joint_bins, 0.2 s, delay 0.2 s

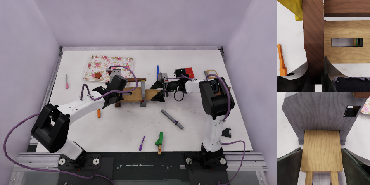R joints 14 118 63 5 -73 -48, 362 -59 57, -4 97 -24, 100 4 0, 64. L joints -37 87 55 -21 -27 -29, 328 139 99, 71 3 -71, 4 -100 -1, 14. Camera -189 24 952, 53 -1 -85, 0 -100 0

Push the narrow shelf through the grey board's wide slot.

132 129 128 136 131 135 68 128 128 128 128 128 128 33
